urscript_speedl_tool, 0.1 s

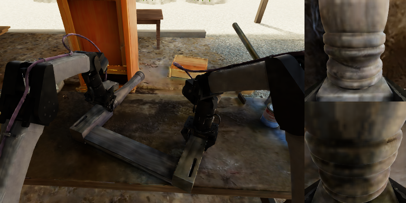R 157 524 410, -5 99 -12, 90 -1 -44, 58. L -201 515 597, 9 98 16, 90 -1 -44, 58. Camera 555, 0 63 78, 100 0 0

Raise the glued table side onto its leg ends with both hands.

speedl(in_tool([0.047, 0.010, -0.006, -0.07, 0.02, -0.36]), a=5) # right
rq_move(207) # right
speedl(in_tool([-0.094, 0.008, -0.007, 0.00, -0.38, -0.33]), a=5) # left
rq_move(101) # left
